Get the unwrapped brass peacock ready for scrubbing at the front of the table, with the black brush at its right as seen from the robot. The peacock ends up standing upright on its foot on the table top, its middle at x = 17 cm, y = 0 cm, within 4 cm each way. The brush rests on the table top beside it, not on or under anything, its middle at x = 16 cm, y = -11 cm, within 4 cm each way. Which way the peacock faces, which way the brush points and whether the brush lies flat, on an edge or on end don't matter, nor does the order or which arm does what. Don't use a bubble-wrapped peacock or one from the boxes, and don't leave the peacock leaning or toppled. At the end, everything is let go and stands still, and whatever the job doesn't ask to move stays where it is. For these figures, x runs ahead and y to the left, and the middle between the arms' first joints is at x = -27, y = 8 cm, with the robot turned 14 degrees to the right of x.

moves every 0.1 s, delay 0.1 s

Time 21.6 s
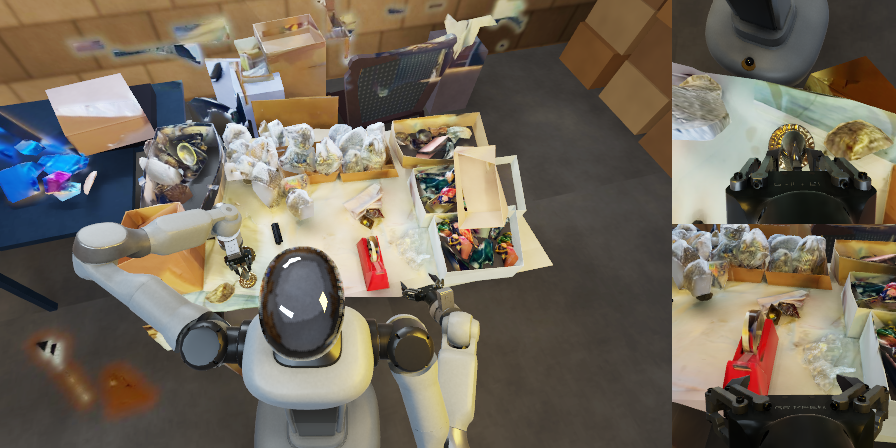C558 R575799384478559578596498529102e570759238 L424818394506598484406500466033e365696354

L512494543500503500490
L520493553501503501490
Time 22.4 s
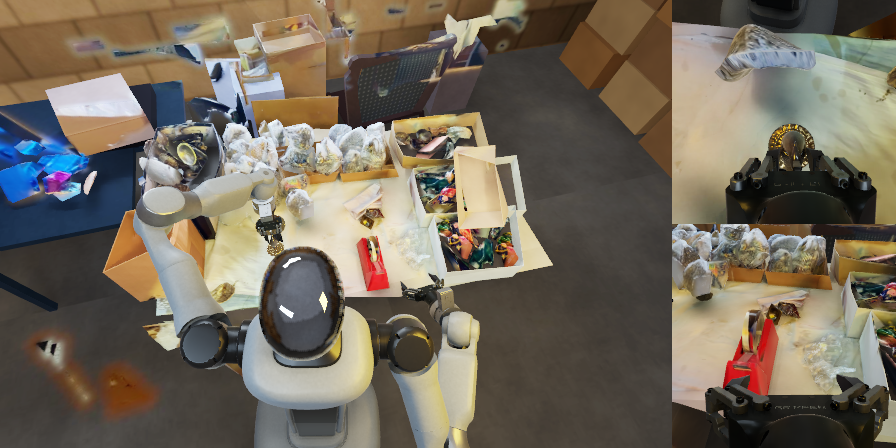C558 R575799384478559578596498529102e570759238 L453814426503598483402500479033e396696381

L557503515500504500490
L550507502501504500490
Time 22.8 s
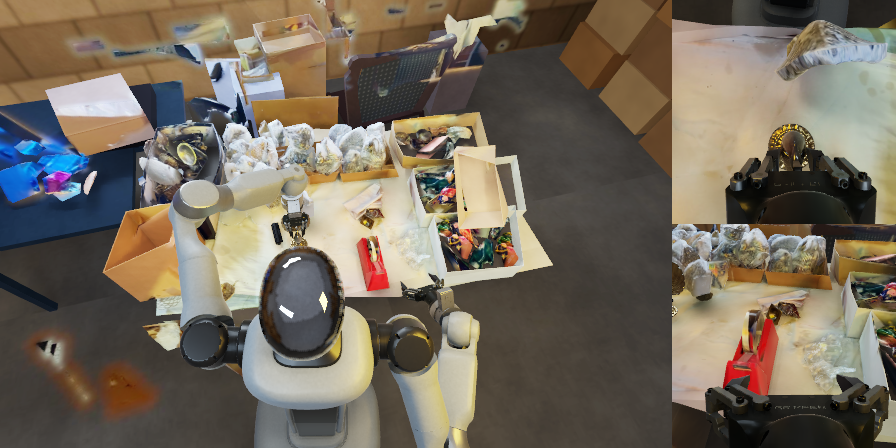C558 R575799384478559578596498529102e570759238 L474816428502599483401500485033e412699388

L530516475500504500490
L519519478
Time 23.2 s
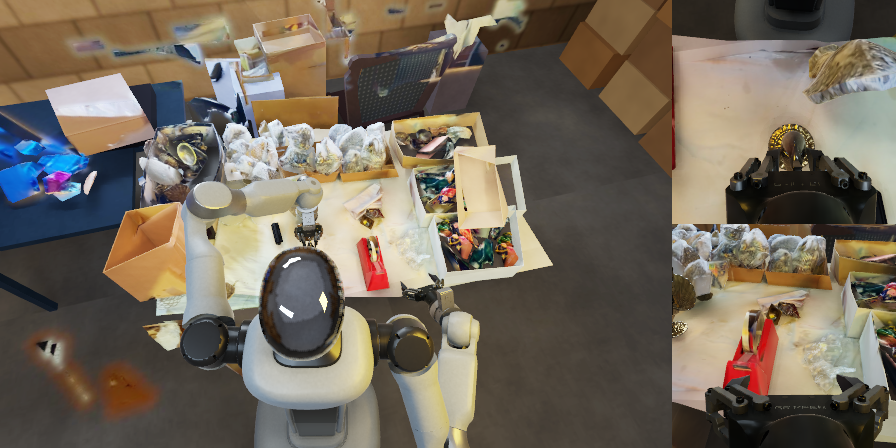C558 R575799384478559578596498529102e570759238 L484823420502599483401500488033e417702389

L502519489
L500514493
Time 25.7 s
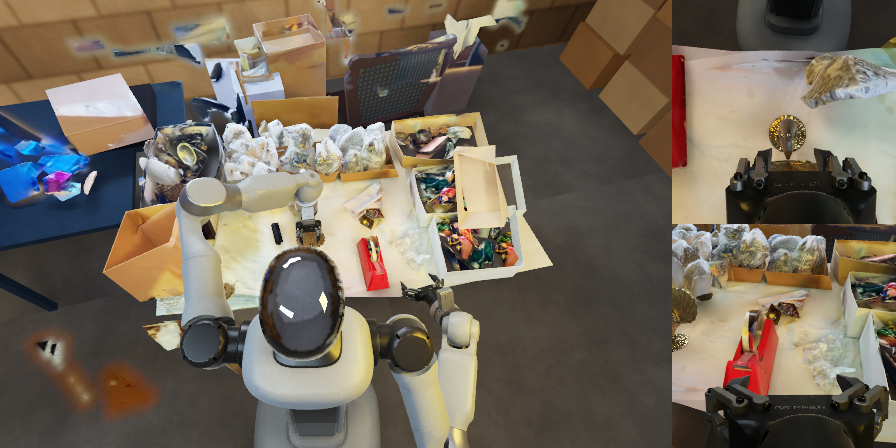C558 R575799384478559578596498529102e570759238 L479807424502599485401500486051e412694387

L455480540506495501500
L449497543506494501506
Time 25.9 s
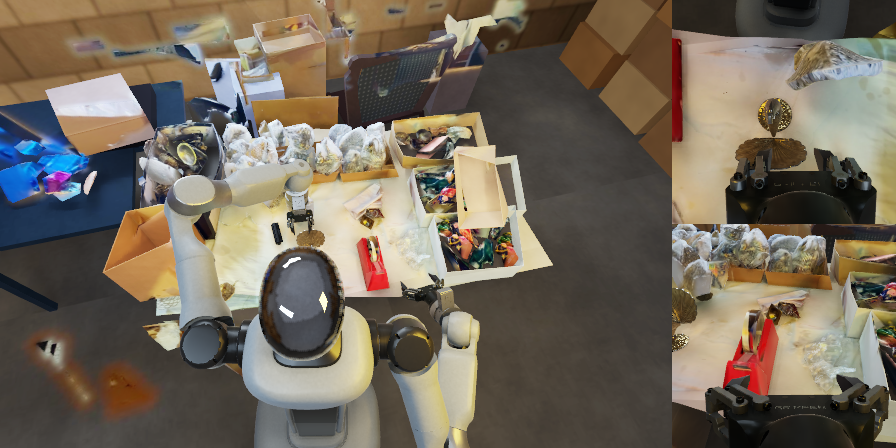C558 R575799384478559578596498529102e570759238 L470803431501599489401500484051e407691385

L449506544506494501506
L456521537505494501506
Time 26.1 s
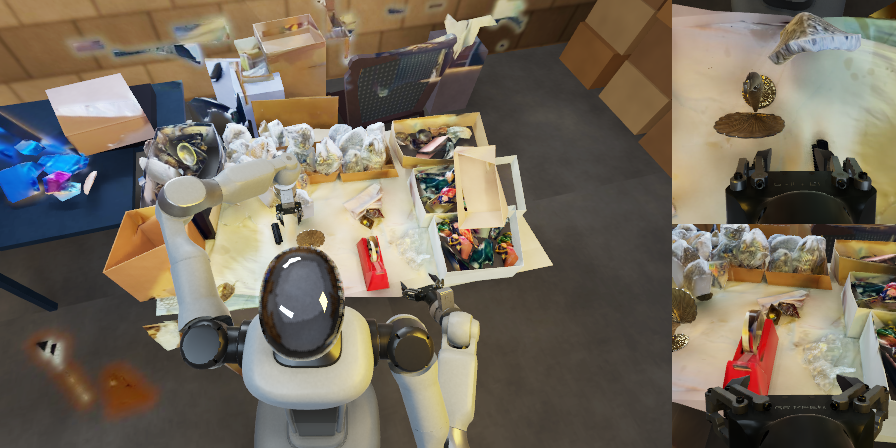C558 R575799384478559578596498529102e570759238 L457804442501600494402500479056e402693383

L463530531505494501500
L472531521503496501500
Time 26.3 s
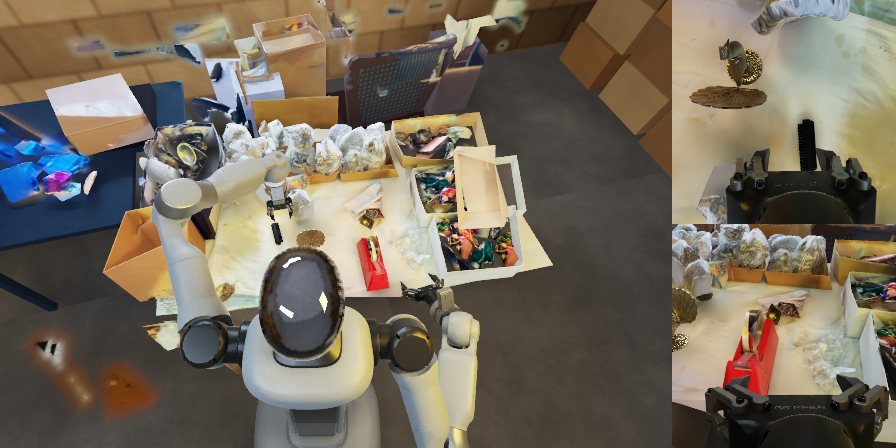C558 R575799384478559578596498529102e570759238 L452809446501600497403500476058e401695383

L478527517503496501500
L486518512502497500500
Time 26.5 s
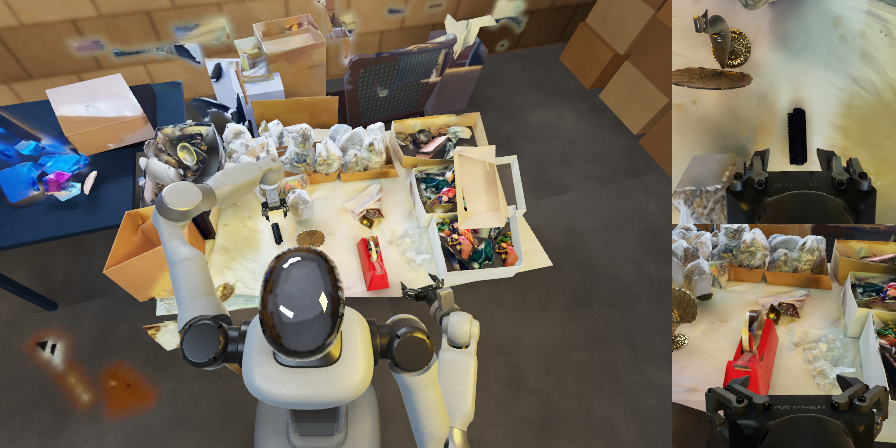C558 R575799384478559578596498529102e570759238 L447816450500600499404500473058e401699384

L489512508
L494505505
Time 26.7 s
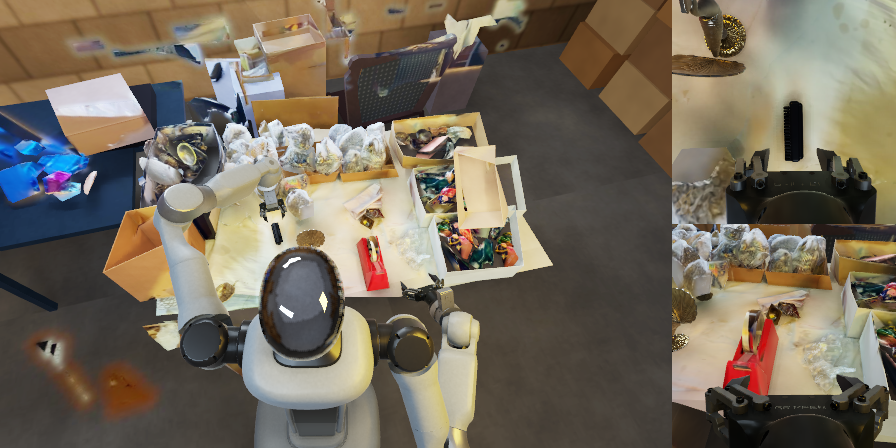C558 R575799384478559578596498529102e570759238 L446817451500600499404500473058e400700384

L497502502
hold
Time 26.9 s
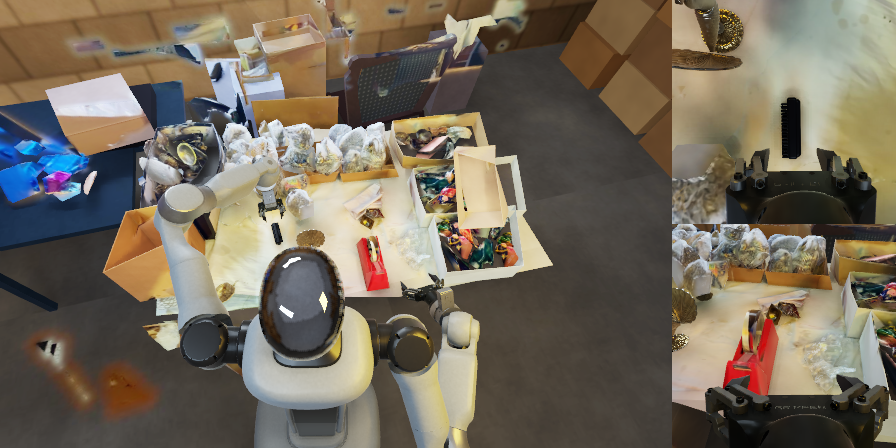C558 R575799384478559578596498529102e570759238 L445818451500600499404500472058e400701384

hold
L500510498
L500519496501499500500
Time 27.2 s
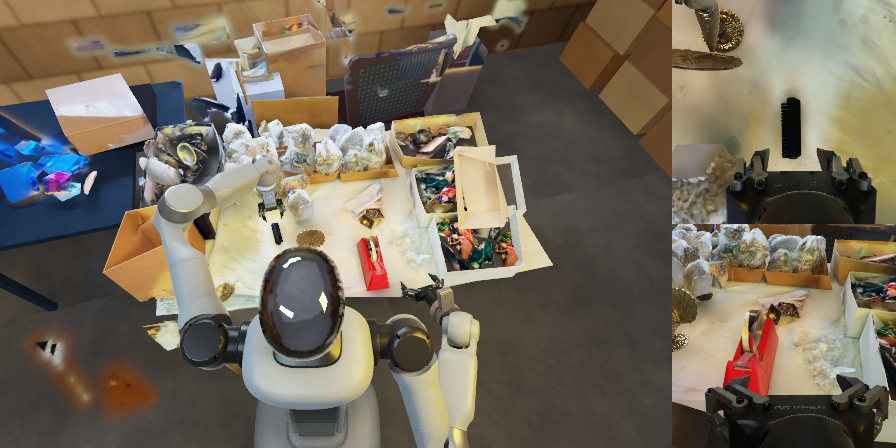C558 R575799384478559578596498529102e570759238 L445818451500600500404500472058e400701384

L500531493
L501536492
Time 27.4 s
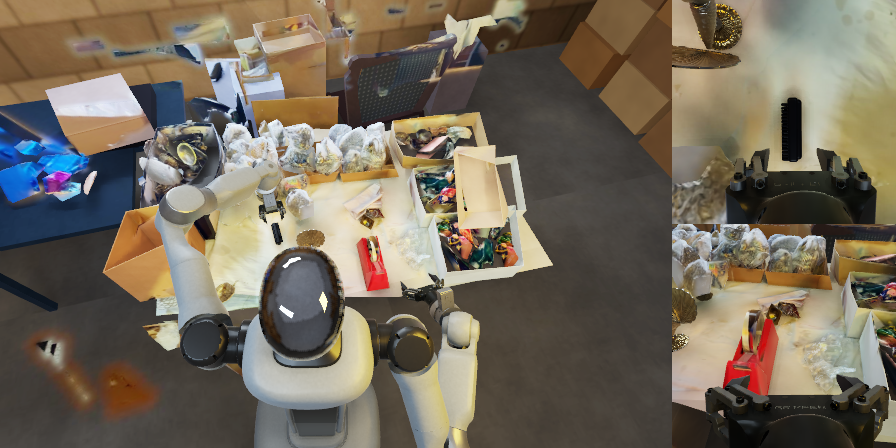C558 R575799384478559578596498529102e570759238 L445824450501600501404501472058e401704384

L501536494e512512505
L500531497e514509505
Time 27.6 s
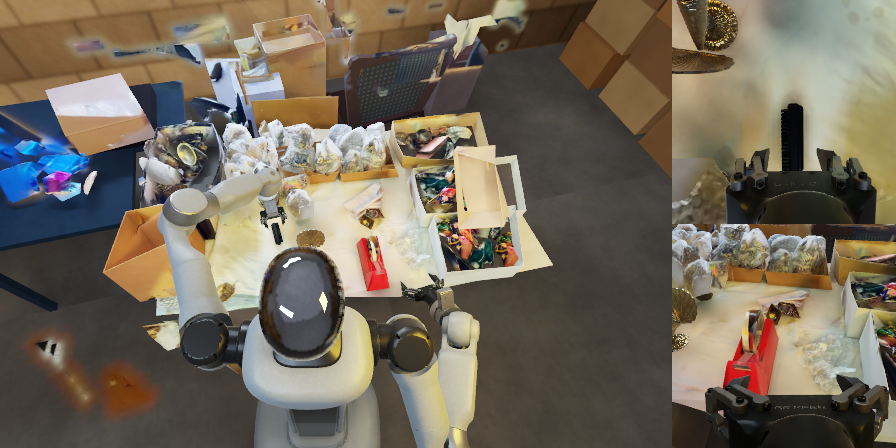C558 R575799384478559578596498529102e570759238 L446832448501600500404501472058e403707385

L498523501
L496519501
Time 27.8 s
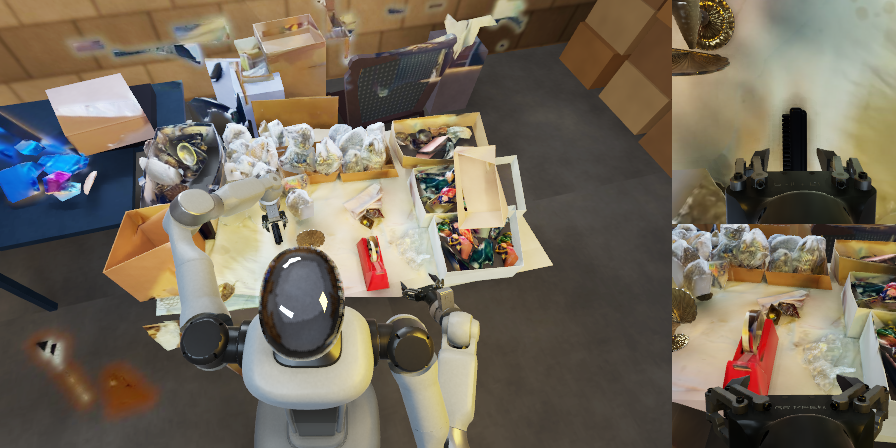C558 R575799384478559578596498529102e570759238 L446837448501600500404501472058e405708386

L498513502500499501492
L499509501500499501492e510499503
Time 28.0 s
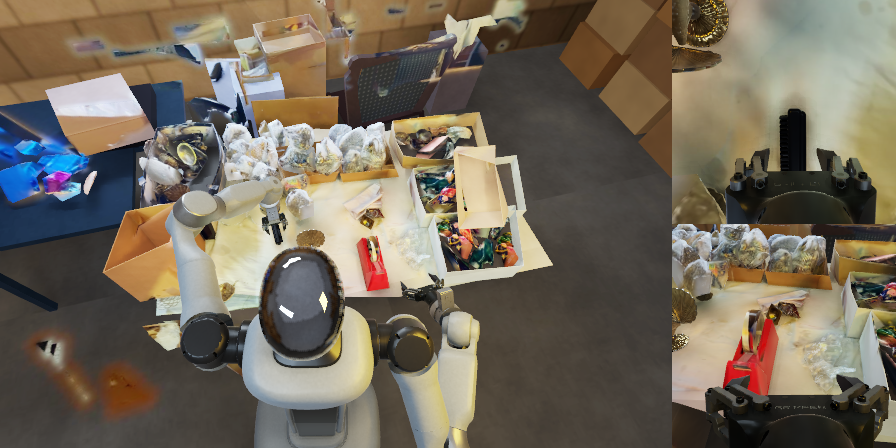C558 R575799384478559578596498529102e570759238 L446840448500600500404500472057e406710386

L500504501500500500460e508496502
L497500502501500500460
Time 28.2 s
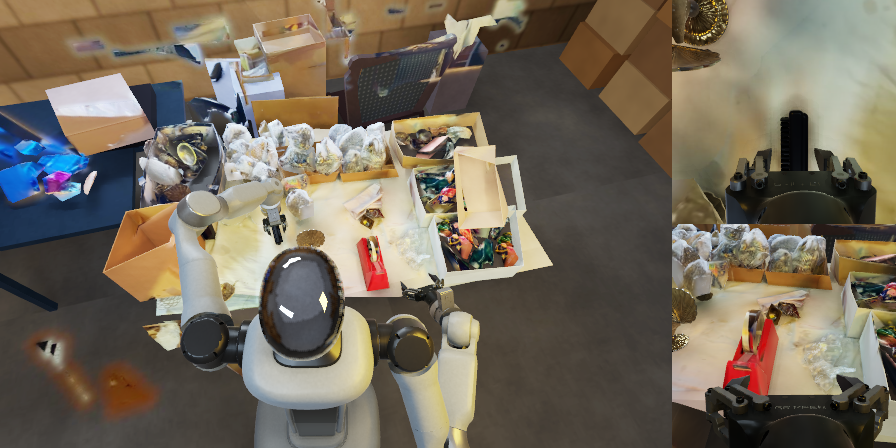C558 R575799384478559578596498529102e570759238 L446841448500600499404500472042e407710387

L498499502501500500468
L499500501500500500479
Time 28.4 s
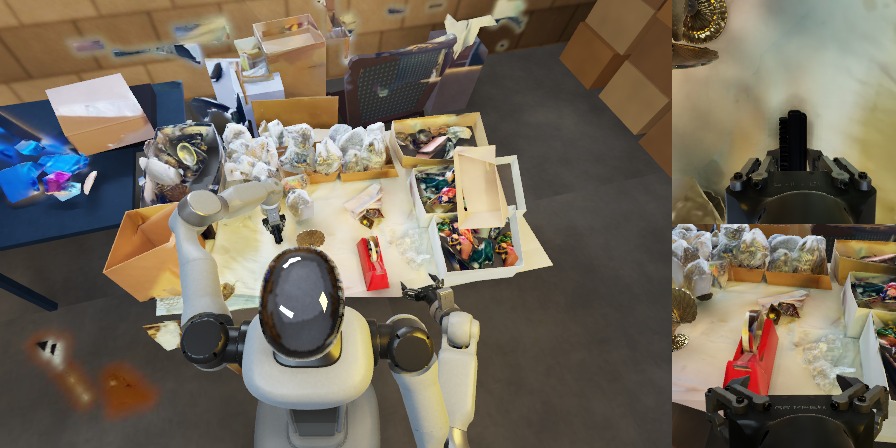C558 R575799384478559578596498529102e570759238 L445841449500600500404500471032e407710387

L500500500500500500479
L500500500500500500479
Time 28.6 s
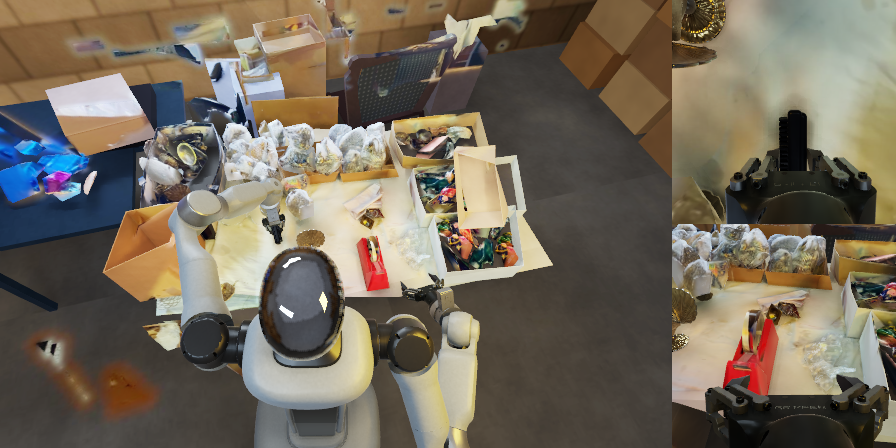C558 R575799384478559578596498529102e570759238 L446841449500600500404500471032e407709387

L500493500
L500486500
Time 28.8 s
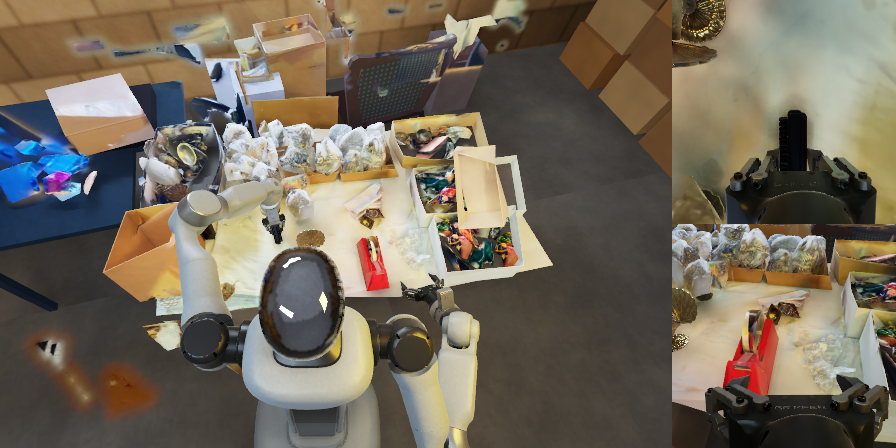C558 R575799384478559578596498529102e570759238 L446840448500600500404500471032e407709387

L500477500
L501473500
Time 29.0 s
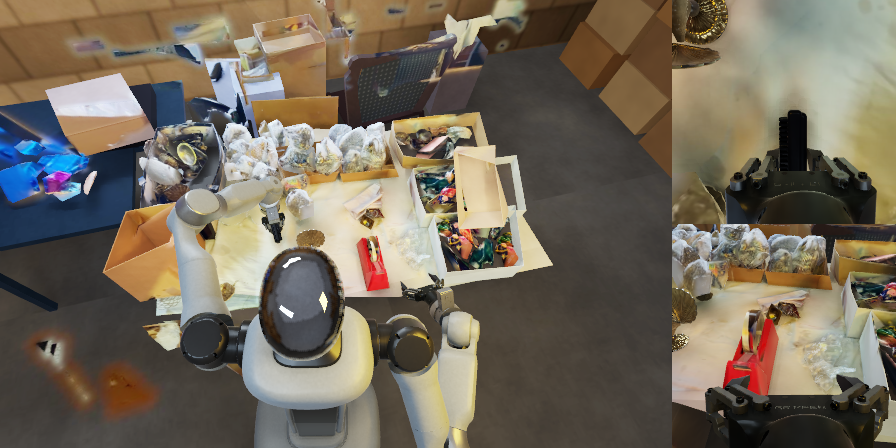C558 R575799384478559578596498529102e570759238 L445836449500600500404500471032e406706386

L502478500e500481499
L502485499e502485499
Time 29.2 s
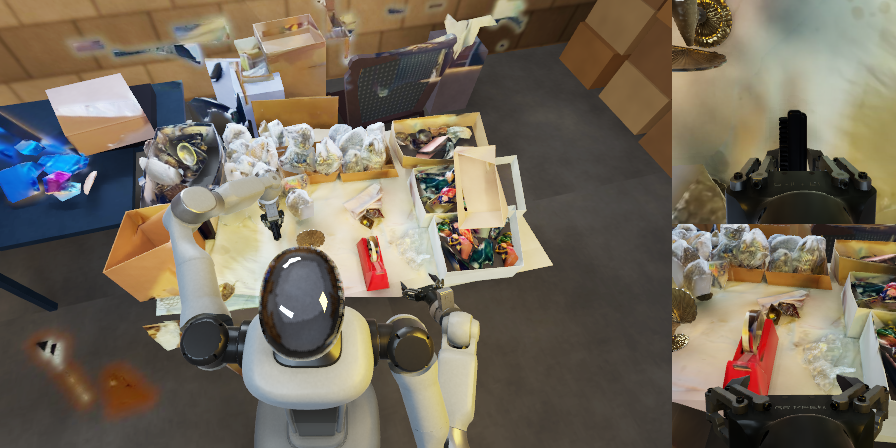C558 R575799384478559578596498529102e570759238 L446831449500600500404501471032e406703386

L500494498
L500498498
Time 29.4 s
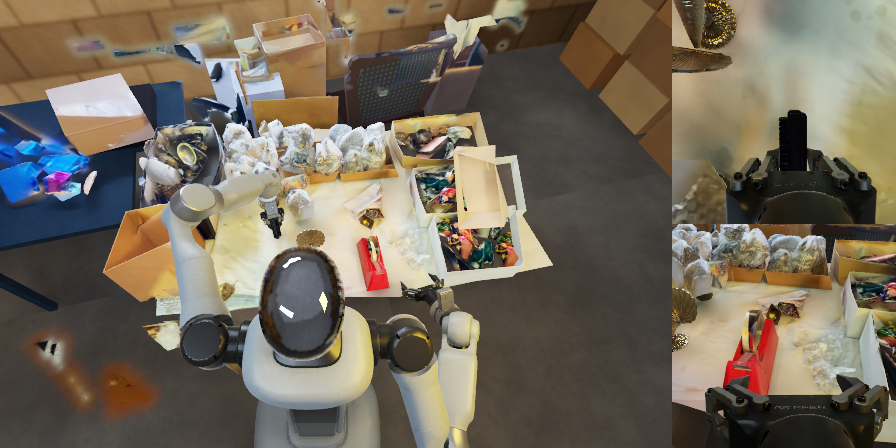C558 R575799384478559578596498529102e570759238 L446830449500600501404501471032e406701386

hold
hold
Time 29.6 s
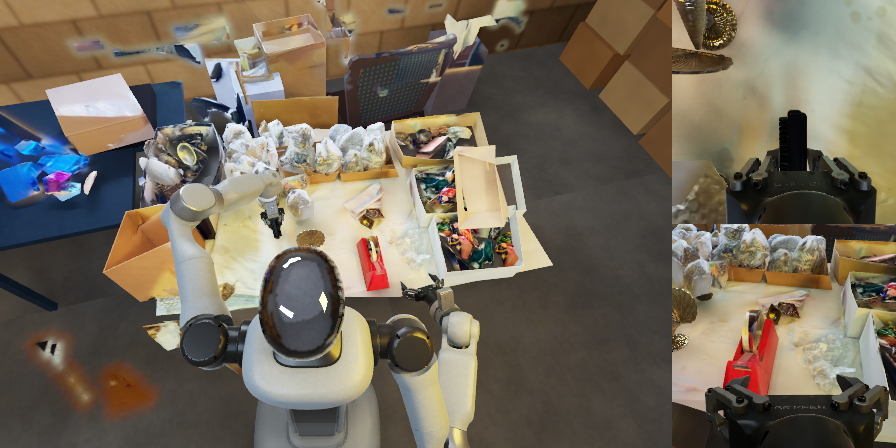C558 R575799384478559578596498529102e570759238 L446830449500600500404500471032e406700386

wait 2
L505492497
L510484495
L521471492
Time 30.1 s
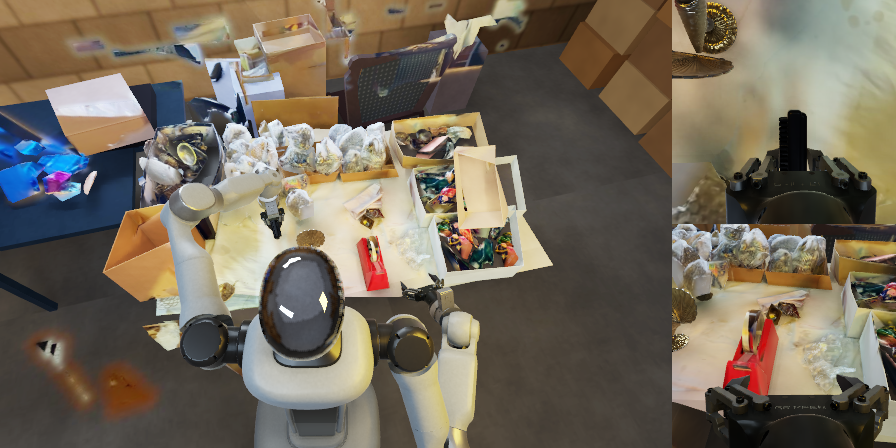C558 R575799384478559578596498529102e570759238 L447827448500600500404500471032e406698386

L528462488
L538455484
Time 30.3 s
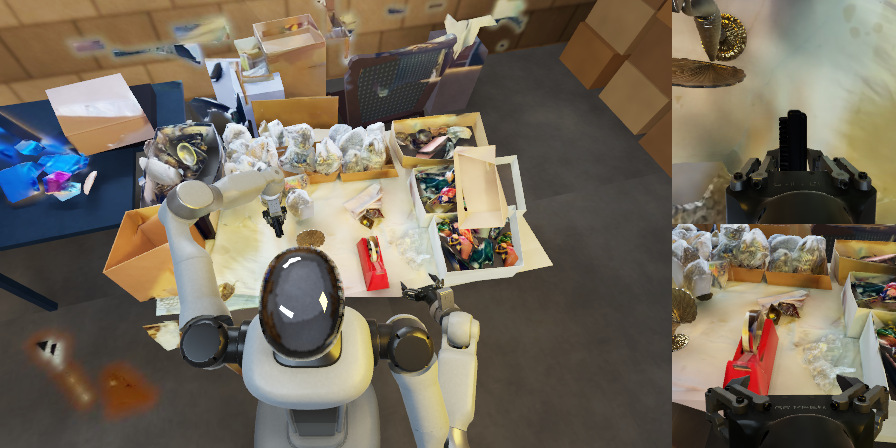C558 R575799384478559578596498529102e570759238 L453817445500600500404500470032e406692385

L543453481
L551461477
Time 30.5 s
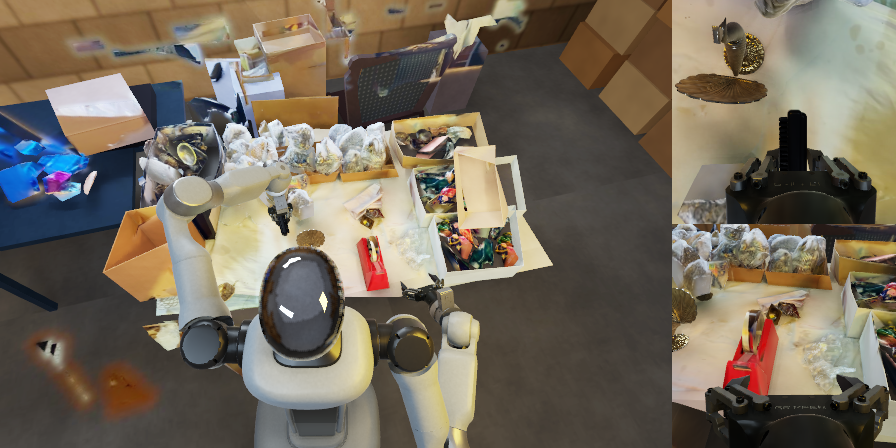C558 R575799384478559578596498529102e570759238 L460810442500600500404500470032e408688384

L555470474
L559485470
